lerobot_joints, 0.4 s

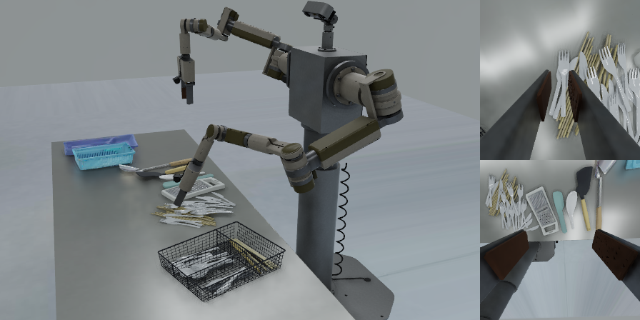R joints 22 36 -106 -72 -104 -124, 426 -388 382, -1 -1 -100, -4 -100 1, 84. L joints 22 87 -76 -49 68 -53, 567 -13 94, 38 -20 -90, -45 -89 0, 21. Camera 952 1671 878, -33 -88 -34, -94 35 0
{"right_j1.pos": 22.4, "right_j2.pos": 36.4, "right_j3.pos": -105.9, "right_j4.pos": -71.9, "right_j5.pos": -104.3, "right_j6.pos": -123.7, "right_grip.pos": 100, "left_j1.pos": 21.6, "left_j2.pos": 86.9, "left_j3.pos": -76.3, "left_j4.pos": -49.2, "left_j5.pos": 67.5, "left_j6.pos": -53.1, "left_grip.pos": 25}

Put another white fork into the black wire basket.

{"right_j1.pos": 22.4, "right_j2.pos": 36.4, "right_j3.pos": -105.9, "right_j4.pos": -71.9, "right_j5.pos": -104.3, "right_j6.pos": -123.7, "right_grip.pos": 100, "left_j1.pos": 26.3, "left_j2.pos": 90.2, "left_j3.pos": -70.7, "left_j4.pos": -44.9, "left_j5.pos": 65.5, "left_j6.pos": -52.5, "left_grip.pos": 25}
